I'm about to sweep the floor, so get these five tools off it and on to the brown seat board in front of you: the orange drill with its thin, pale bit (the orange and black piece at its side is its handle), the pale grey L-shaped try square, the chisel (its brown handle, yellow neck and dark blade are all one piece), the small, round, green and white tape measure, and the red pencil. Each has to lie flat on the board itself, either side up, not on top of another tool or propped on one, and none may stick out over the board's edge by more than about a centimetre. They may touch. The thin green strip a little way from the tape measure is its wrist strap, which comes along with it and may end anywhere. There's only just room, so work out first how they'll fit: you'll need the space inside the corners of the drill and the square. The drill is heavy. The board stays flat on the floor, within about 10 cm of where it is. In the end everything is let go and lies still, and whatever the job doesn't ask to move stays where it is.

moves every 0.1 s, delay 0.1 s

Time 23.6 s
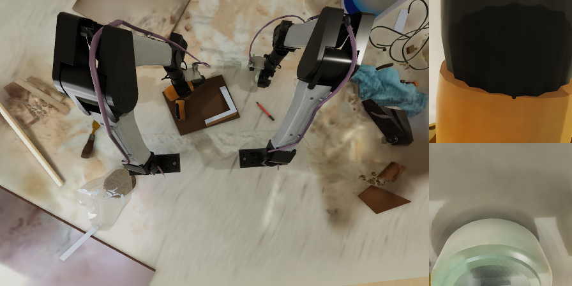C587 R570667345501600502523498597093 L466659323501600504543503410063

R499504493 L498511493497500501490
R499503494 L498507494
R500501497 L499503496
L499500498
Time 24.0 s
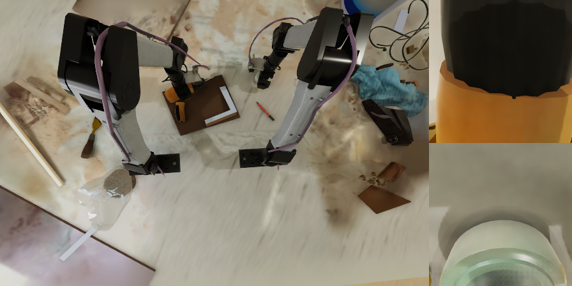C587 R570669343501600501523499597093 L465662321500600502543501410063

hold
hold
hold
R500500500500501500460 L500500499500500500516
R500500500500501500460 L500500499500500500516
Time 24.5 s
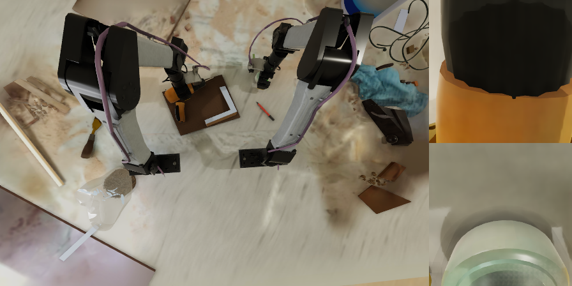C587 R570669343501600500523499597084 L465662321500600502543501410063

R500500500500501500460 L500500499500500500515
R500499500500500500460 L499503499
R500500500500500500460 L499507496
R500500500500500500460 L499507496
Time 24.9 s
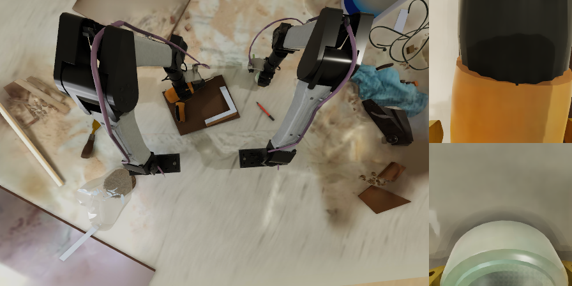C587 R570669343501600501523499597066 L466660322501600503543503410077

R500490503501500500490 L499496498499500501500
R501480507503500500490 L499484500501500500500
R499471506503501500490 L490475495501498500500
R498463505503501500490 L482467491502496500500
R489456502504505500490 L460469479501492500500
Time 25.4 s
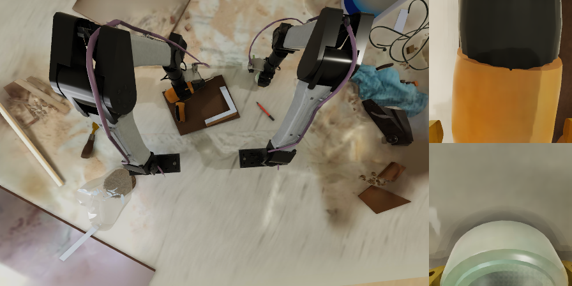C587 R570668343501600499523500597066 L465656321501600504544503410077

R480452501505508500490 L440478465498488501500
R465455495504513500490 L426492453495485501500
R455460489503516501490 L423499449495484501500
R449470483501520501490 L425502450496485501500
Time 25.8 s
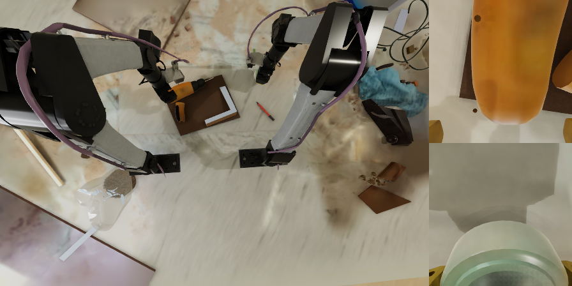C587 R563658341501600502530498595066 L446648312501600504557503418077

R449476480500524501490 L427501454498486501500
R449480481500526501490 L427499458500487501500
R450481482501527501490 L427498460501487501500
R449479484502528501490 L426499459500488501500
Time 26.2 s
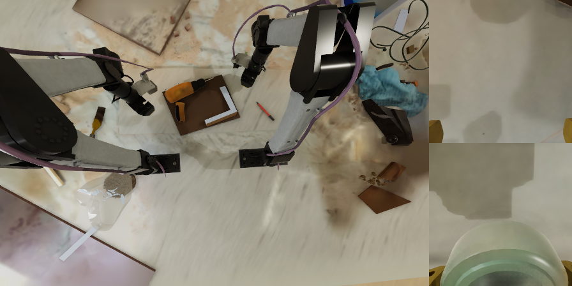C587 R546655334501600498547501588066 L421648296500600500574500432077

R448477486503528501490 L428500458500489501500
R448476487504529501490 L429501456499489500500
R447477486504529501490 L429501457499490500500
R448479485503529501490 L428502459499490500500
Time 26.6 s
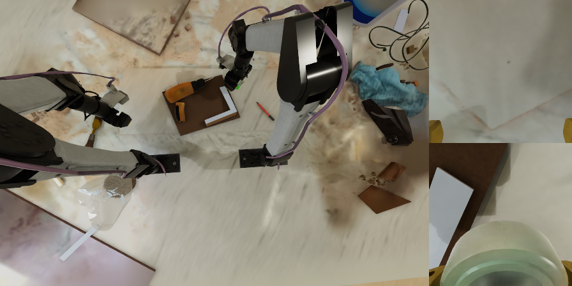C587 R528653327501600498566501575066 L395647282499600501586501449077

R448480485503529502490 L429505458499490499500
R450480488504528502490 L432508456498489498500
R450479492505527502490 L433508455498489497500
R456480497505524503490 L440509460498490497500
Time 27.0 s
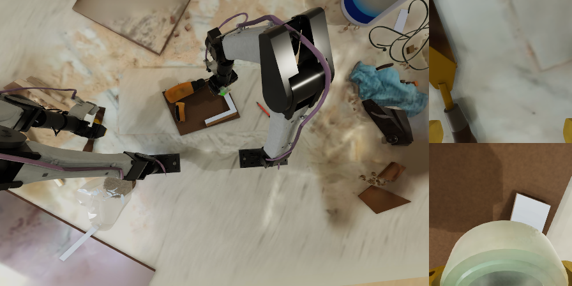C587 R512652319503600496581500558066 L368646269497600502594504465077

R462483499505521503490 L448510464498491496500
R475489501503517502490 L468511474498494495500
R483493502502513502490 L482512481498496495500
R490494505502508501490 L498511489498498495500
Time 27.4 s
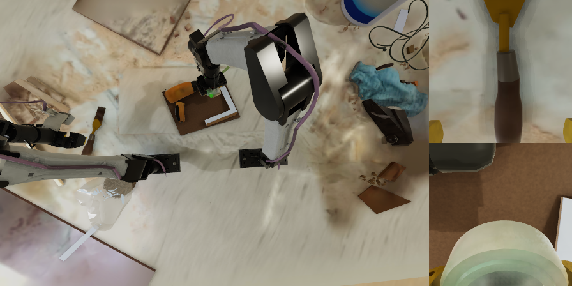C587 R501649317501600499590499543066 L349647259495600502597505477077

R493495505502505501490 L505510494498500495500
R494495506502502501490 L506509495498500496500
R494494507 L505509496499500496500
R494494506 L504509496499500496500
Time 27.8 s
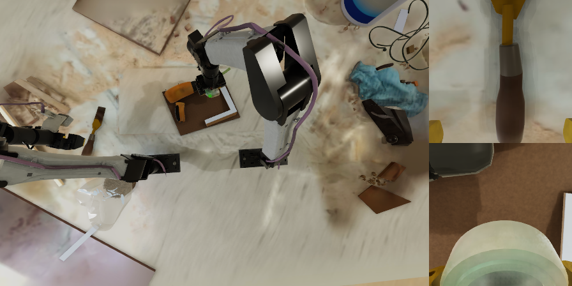C587 R501649317501600499592499538066 L348647258497600501597504478077

R494494506 L504509496499500497500
R495495506 L504508496499500497500
R496497504 L503505497
R498499501 L502503498
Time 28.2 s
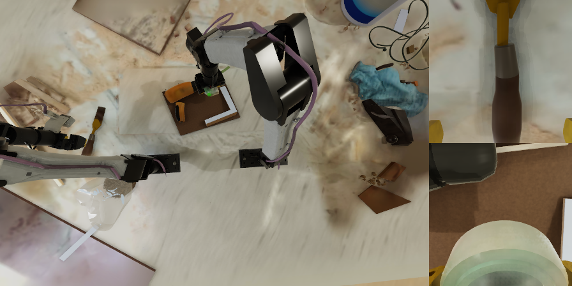C587 R500648318500600500593500538066 L349649257499600501597501477077

L502501499
hold
hold
hold
R501514500 L501515500500500500479
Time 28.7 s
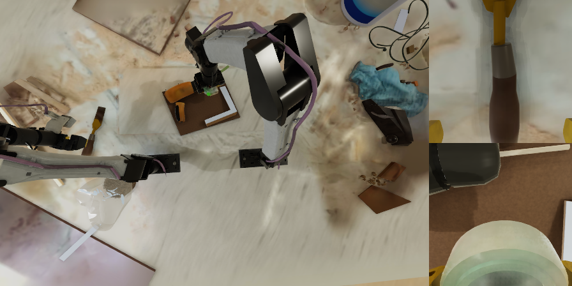C587 R499648318500600501592500538066 L349650257500600501597500477077

R502526499 L501526500500499500479
R503533498499499499490 L502534500500499500488
R503527498 L501526500
R501521500 L497520501
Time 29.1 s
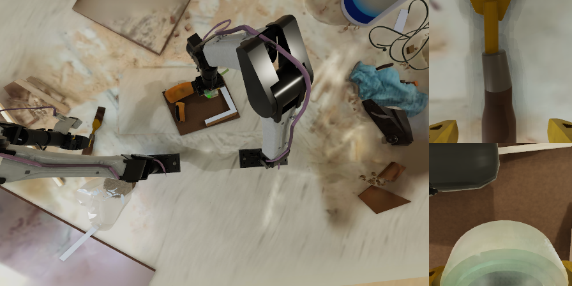C587 R500654317501600499592499538066 L351657256502600500597498477057

R499516502 L494516502500499503500
R500517502 L495517501
R501518500 L498518500
R502516499 L499515501
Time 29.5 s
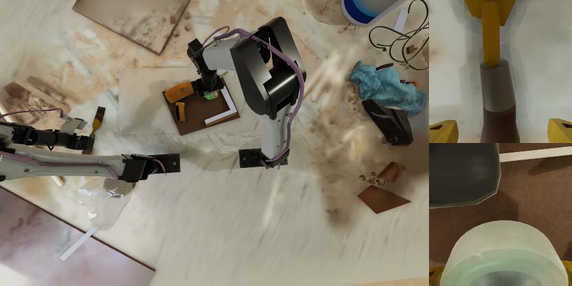C587 R499659318501600500592500538066 L350662257502600500597498477057

R502513499 L498512501
R502512499 L499511500
R502512499 L499512500
R502513498 L500512500
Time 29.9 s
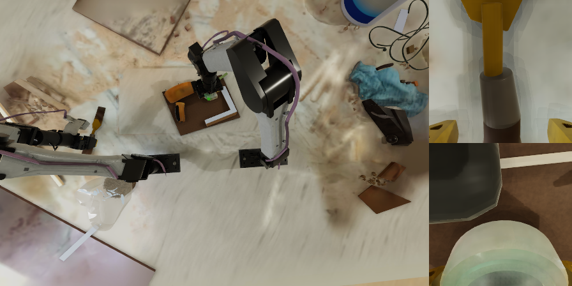C587 R499662318500600500592500538066 L349665257501600500597499477057

R503510498 L500509500
R503507498 L501506500
R503505498 L500504500
R503504498 L501503500
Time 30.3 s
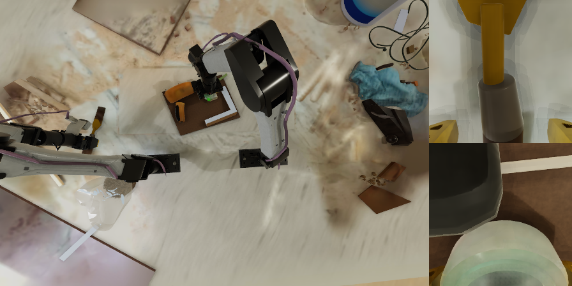C587 R499664318500600500592500538066 L349667257501600500597499477057

R503504497 L501503500
R503503497 L501503500
R502502499 L501503500
L500502500
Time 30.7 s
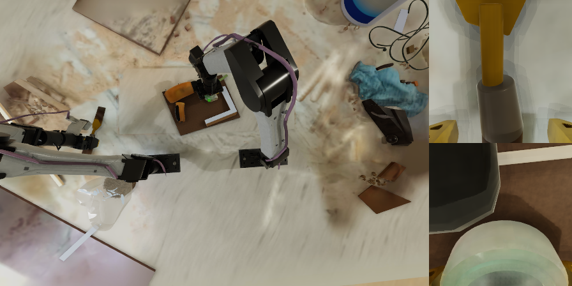C587 R500665317501600500592500538066 L349667257501600500597500478057

hold
hold
hold
hold
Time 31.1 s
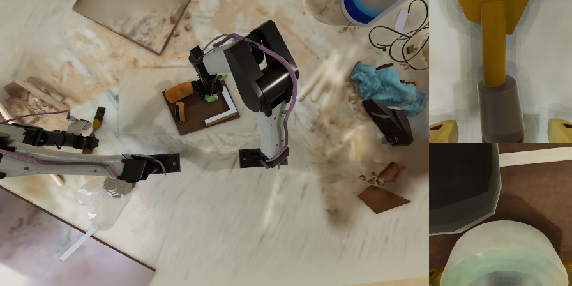C587 R500665318500600500592500539066 L349668257500600500598500479057

R500500500500500500515 L501500500500500500460
R500500500500500500515 L501500500500500500460
R500500500500500500514 L501500500500501500462
L500500500500501500474
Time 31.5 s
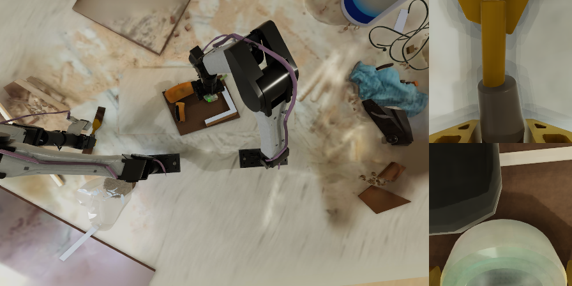C587 R500665318500600500592500539079 L349668257500600500598500479027

L500500500500500500474
L500500500500500500474
R498491502501500501500 L498487501501501502490
R497481504502500502500 L494475502501501504490
R497472504 L502462507501502503490
R497462504503500502500 L508450512501503503490
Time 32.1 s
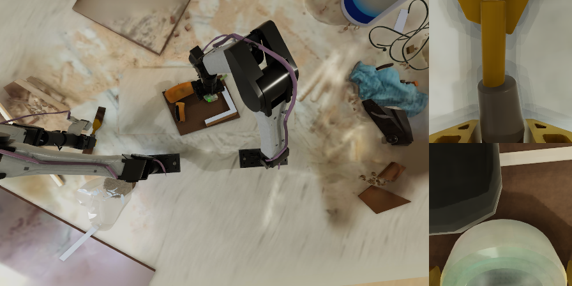C587 R500665317501600500592500539079 L350667256501600499598499479027

R496453505503500502500 L525443527502506504490
R497450505503500503500 L540444539503509504490
R505454503503499502500 L559457546502511501490
R514460499502498501500 L567469547501511499490
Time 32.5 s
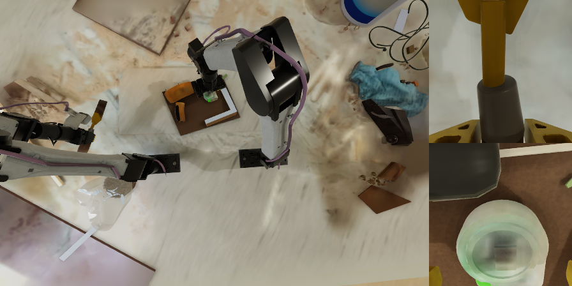C587 R500656318500600501592500539079 L360655264499600500596501471027

R530468493501496501500 L569475544501509499490
R545476488500495499500 L569476542501508500490
R556484484499493499500 L568474539503508501490
R557488486500491499500 L568474538504508502490
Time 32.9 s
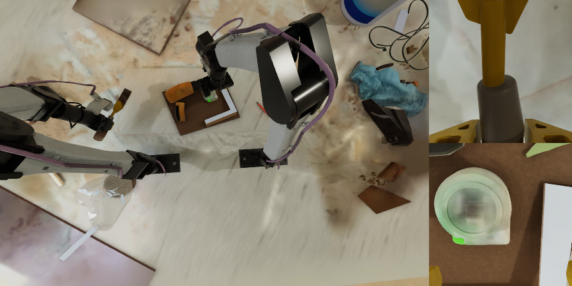C587 R510649315500600500591500542079 L385650278502600497589497455027

R556491487501489500500 L571476532504508502490
R554493489502488501500 L574479528503507501490
R554493491503488502500 L577481520503507500490
R554493492504487502500 L578483515503507500490
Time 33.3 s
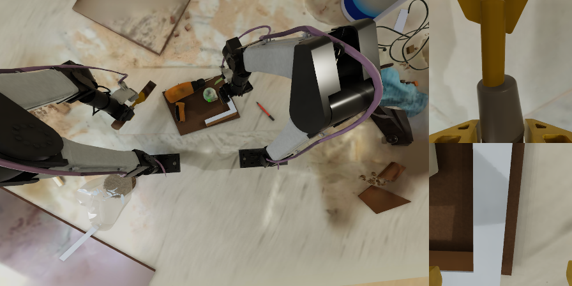C587 R530648308502600496588500547079 L410646288500600498580498441027

R554494493505487502500 L579485507503506500490
R554495493505486501500 L580486503503506499490
R554497493504486501500 L580488497503505499490
R555499492504485500500 L580490493503505499490
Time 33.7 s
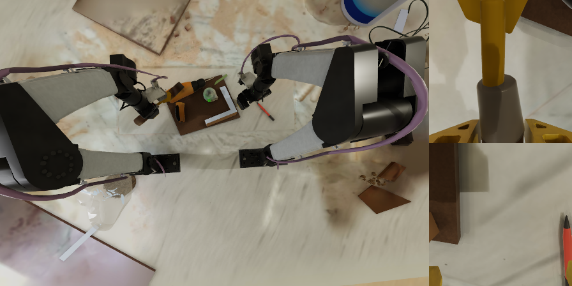C587 R549649303501600496585501553079 L438644289499600497569499428027

R552500492504485500500 L580492489503504498490
R550501492504485500500 L579494487503503498490
R540500495504486500500 L571497488503502498490
R534500496504487500500 L565501491503501497490
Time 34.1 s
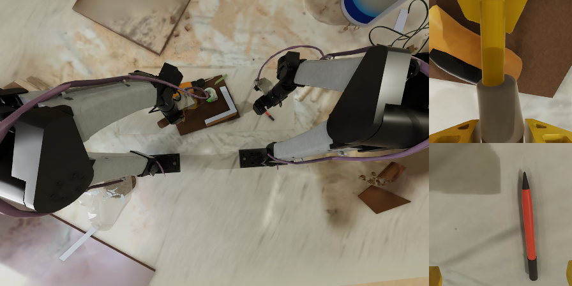C587 R567651299500600496580502560079 L464645283498600497558499418027

R522500499504489499500 L548503500504498497490
R514500500503492499500 L535502508505496496490
R507499501502494500500 L522498513505495495490
R504498501502497500500 L516494514505496495490
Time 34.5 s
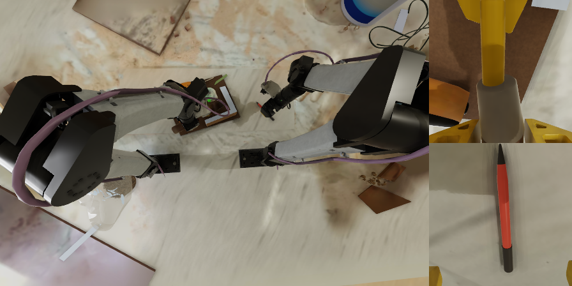C587 R574652298501600499575500567079 L476649278496600496555499416027

R502498499 L513492514505497495490
R500498499 L512491513505498496490
R500498499 L512491512504499496490
R500497499 L511491511504499496490
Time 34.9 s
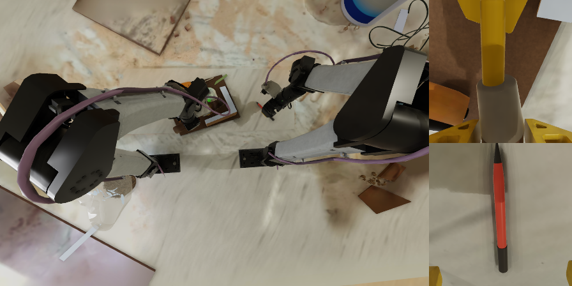C587 R575652298501600499573500568079 L477649279497600497557499418027

R500497499 L510492509503500497490
R500497499 L506494505502500497490
R500497500 L504496502
R499498501 L502497501
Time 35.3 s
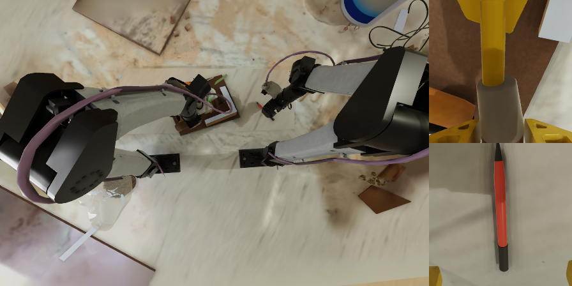C587 R575652298501600500573500568079 L479648281499600499558500418027

L501497501
L501497501
L501498501
hold
